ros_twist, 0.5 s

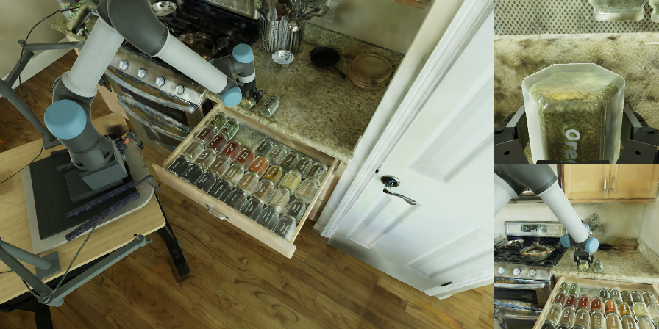R 697 43 32, 15 8 -99, -49 87 0, 62. Camera 230 -829 1017, 24 48 -84, 88 -47 -1

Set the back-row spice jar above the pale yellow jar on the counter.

twist: {linear: {x: 0.000, y: -0.001, z: 0.005}, angular: {x: 0.00, y: 0.00, z: 0.00}}
gripper: {position: 0.085}
